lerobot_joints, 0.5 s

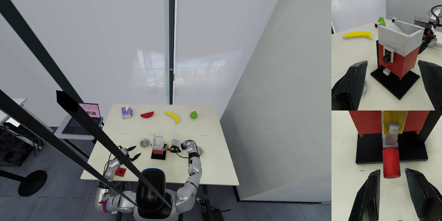R joints -67 -37 48 56 31 -3 75, 354 -83 66, 7 79 -61, 99 -10 -2, 30. L joints -2 62 20 -20 -59 25 -43, 290 154 190, 63 -77 -11, -78 -63 1, 60. Camera -76 -66 1005, 67 3 -74, 1 -100 -3
{"right_j1.pos": -67.4, "right_j2.pos": -37.4, "right_j3.pos": 48.0, "right_j4.pos": 55.5, "right_j5.pos": 31.5, "right_j6.pos": -2.7, "right_j7.pos": 75.5, "right_grip.pos": 37, "left_j1.pos": -2.4, "left_j2.pos": 61.7, "left_j3.pos": 20.4, "left_j4.pos": -20.3, "left_j5.pos": -59.0, "left_j6.pos": 25.1, "left_j7.pos": -42.7, "left_grip.pos": 73}

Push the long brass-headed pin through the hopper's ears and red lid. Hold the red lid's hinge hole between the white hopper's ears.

{"right_j1.pos": -67.8, "right_j2.pos": -39.9, "right_j3.pos": 47.4, "right_j4.pos": 53.8, "right_j5.pos": 32.1, "right_j6.pos": -2.3, "right_j7.pos": 77.7, "right_grip.pos": 37, "left_j1.pos": 5.8, "left_j2.pos": 61.0, "left_j3.pos": 28.3, "left_j4.pos": -30.7, "left_j5.pos": -63.0, "left_j6.pos": 30.4, "left_j7.pos": -30.1, "left_grip.pos": 47}
